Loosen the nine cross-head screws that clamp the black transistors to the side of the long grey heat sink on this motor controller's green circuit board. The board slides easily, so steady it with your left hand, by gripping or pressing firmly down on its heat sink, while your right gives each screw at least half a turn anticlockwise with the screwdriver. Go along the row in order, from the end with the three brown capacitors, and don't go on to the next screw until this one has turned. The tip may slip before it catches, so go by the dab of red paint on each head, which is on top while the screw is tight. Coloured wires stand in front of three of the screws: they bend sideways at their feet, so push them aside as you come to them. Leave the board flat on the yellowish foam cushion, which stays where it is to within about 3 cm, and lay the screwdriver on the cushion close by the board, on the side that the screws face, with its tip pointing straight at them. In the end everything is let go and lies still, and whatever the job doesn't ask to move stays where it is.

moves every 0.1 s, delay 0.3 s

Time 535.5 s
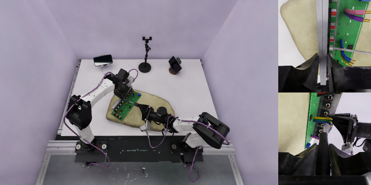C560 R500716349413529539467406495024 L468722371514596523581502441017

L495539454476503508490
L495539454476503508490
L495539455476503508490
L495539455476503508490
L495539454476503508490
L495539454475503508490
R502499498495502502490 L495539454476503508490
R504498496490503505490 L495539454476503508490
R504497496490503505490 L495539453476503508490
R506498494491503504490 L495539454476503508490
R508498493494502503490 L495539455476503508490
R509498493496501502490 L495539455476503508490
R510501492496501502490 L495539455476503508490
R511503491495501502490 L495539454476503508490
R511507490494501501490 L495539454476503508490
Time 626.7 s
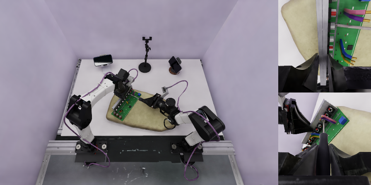C560 R508718360426516565545584530024 L468722372514596524582502443017

L495539452475504508490
R497501498502499498490 L495539452475504508490
R494502497505498496490 L495539452475504508490
R493502497506497495490 L495539452475504508490
R494501497516495489490 L495539452475504508490
R495501496525492483490 L495539452475504508490
R496501495533489478490 L495539452475504508490
R498501494537488476490 L495539452475504507490
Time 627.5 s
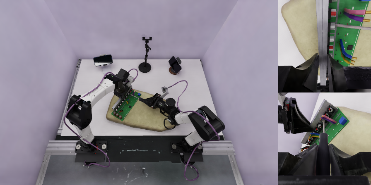C560 R508718360426515565547581534024 L468722372514596524582502443017

R499502494539487475490 L495539452475504507490
R499502494540487474490 L495539452475504507490
R498503495541487474490 L495538453475504507490
R497503496541487474490 L495538453475504507490
R497504497541487474490 L495538453475504507490
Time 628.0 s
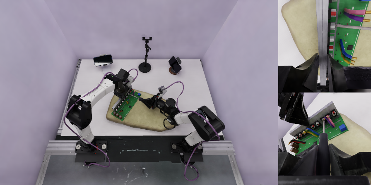C560 R508718360421510561557548567024 L468722372514596524582503443017

R496504497541487474490 L495539453475504507490
R496504498541487474490 L495539453475504507490
R496504499541487474490 L495539453475504507490
R496504499541487474490 L495538453475504507490
R495504500541487474490 L495539453475504507490
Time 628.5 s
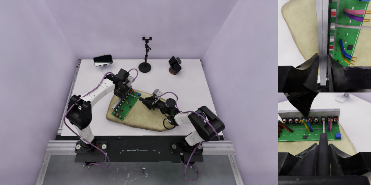C560 R508717361415508552552495585024 L468722372514596524582503443017

R495504500541488474490 L495539453475504507490
R495504501541488474490 L495539453475504507490
R496504501541488474490 L495538453475504507490
R497503501541488474490 L495538453475504507490
R498503502541488474490 L495538453475504507490
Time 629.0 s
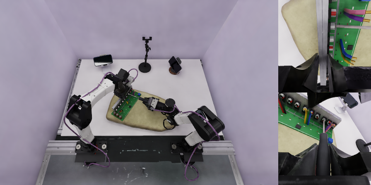C560 R508717361411511543530444577024 L468722372514596524582503443017

R497502502541489474490 L495539453475504507490
R497502502541489474490 L495539453475504507490
R496502503541489474490 L495539453475504507490
R497502504541489474490 L495538453475504507490
R497502504541489474490 L495538453475504507490
